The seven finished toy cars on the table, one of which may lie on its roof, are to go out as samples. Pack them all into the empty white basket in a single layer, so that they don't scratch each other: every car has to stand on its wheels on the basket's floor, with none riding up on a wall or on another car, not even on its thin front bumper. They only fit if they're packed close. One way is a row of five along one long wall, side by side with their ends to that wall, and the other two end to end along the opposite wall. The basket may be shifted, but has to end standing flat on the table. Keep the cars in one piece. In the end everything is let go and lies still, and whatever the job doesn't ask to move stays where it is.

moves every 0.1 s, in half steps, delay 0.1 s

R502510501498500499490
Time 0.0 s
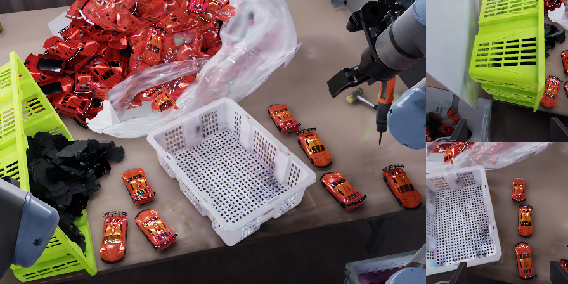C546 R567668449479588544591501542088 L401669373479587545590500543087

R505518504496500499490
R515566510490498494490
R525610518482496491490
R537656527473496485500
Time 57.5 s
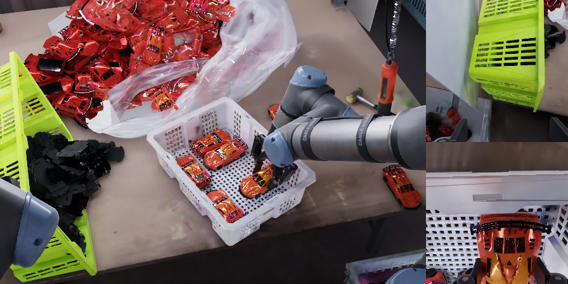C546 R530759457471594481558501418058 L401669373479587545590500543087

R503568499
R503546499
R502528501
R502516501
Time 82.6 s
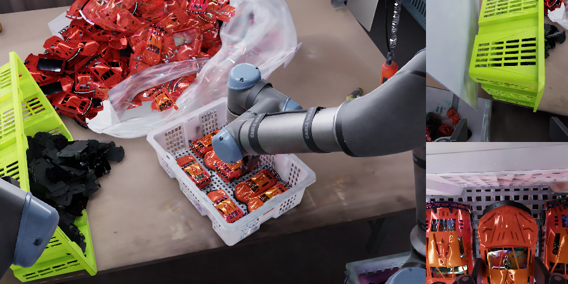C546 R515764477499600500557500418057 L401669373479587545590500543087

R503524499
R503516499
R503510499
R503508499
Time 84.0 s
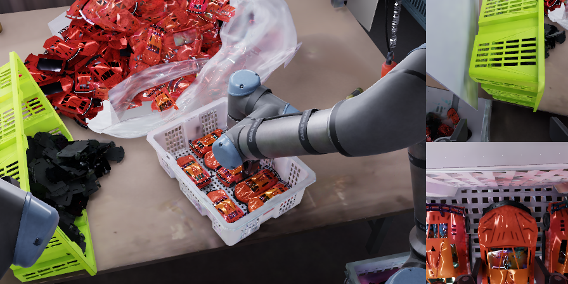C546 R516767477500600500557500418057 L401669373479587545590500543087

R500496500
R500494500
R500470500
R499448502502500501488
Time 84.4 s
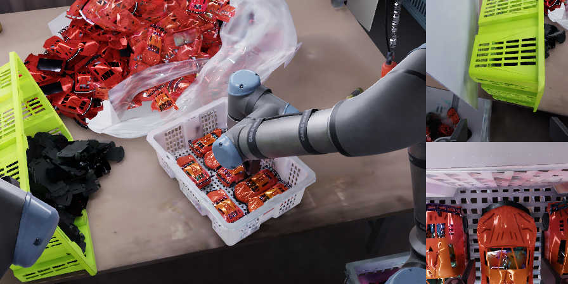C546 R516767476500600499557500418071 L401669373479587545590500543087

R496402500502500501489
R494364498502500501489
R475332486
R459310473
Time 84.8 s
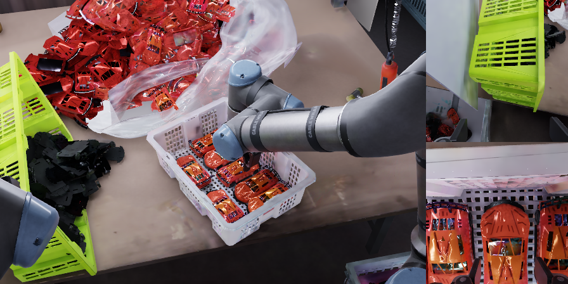C546 R516755476500600500557500418060 L401669373479587545590500543087

R440302460
R428298449
R421304444
R421312444
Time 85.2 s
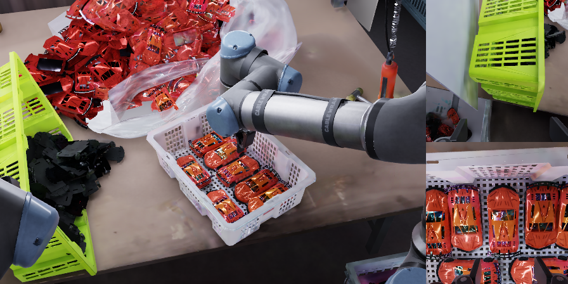C546 R509732472500600500557500418060 L401669373479587545590500543087

R436352454
R452390464
R470430478
R482460487
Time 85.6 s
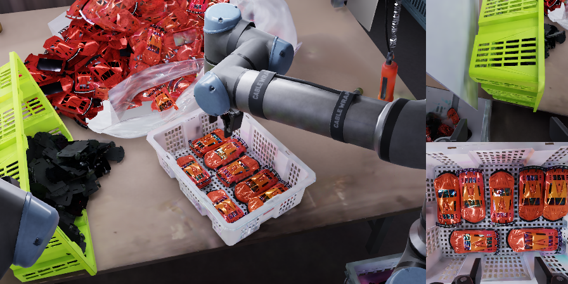C546 R501715467500600500557500418060 L401669373479587545590500543087

R490478494
R493488497
R494492498
R496496499
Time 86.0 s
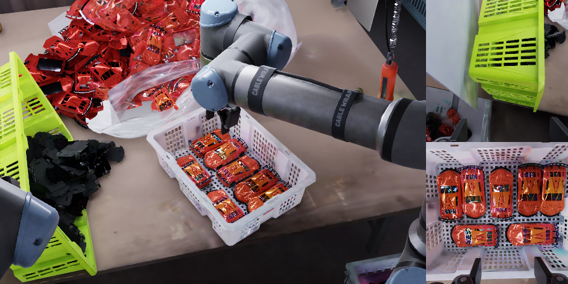C546 R500712466500600500557500418060 L401669373479587545590500543087

hold
hold
hold
hold
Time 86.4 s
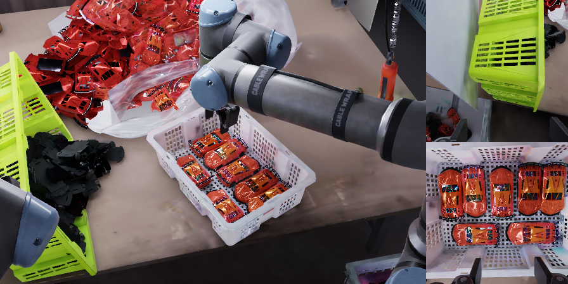C546 R500712466500600500557500418060 L401669373479587545590500543087

hold
hold
hold
hold
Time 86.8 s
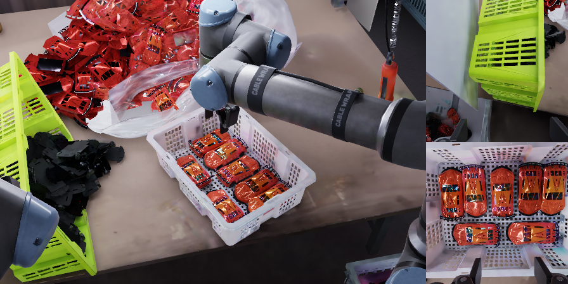C546 R500712466500600500557501418060 L401669373479587545590500543087

hold
hold
hold
hold
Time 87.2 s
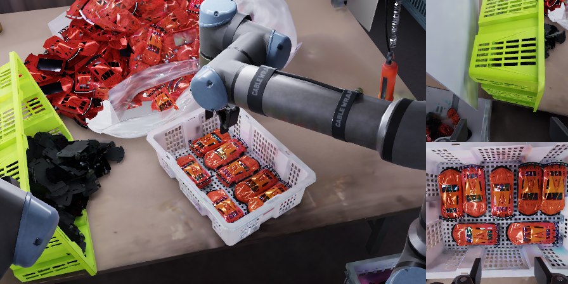C546 R500712466500600500557500418060 L401669373479587545590500543087

hold
hold
hold
hold
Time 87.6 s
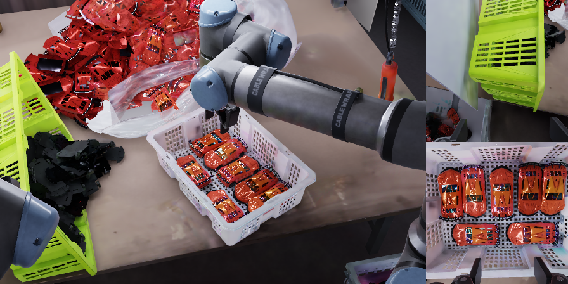C546 R500712466500600500557500418060 L401669373479587545590500543087

done
